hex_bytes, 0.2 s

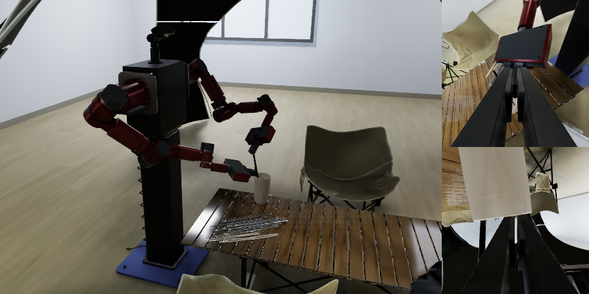R 169 807 1826, 88 29 37, -34 -14 93, 2. L 161 708 1881, -44 57 -69, -65 32 68, 4. Camera 976, 0 34 94, 100 0 0

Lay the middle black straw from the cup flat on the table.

8047FE7FD7FB7FB7F8F92A037EF650800800800F87
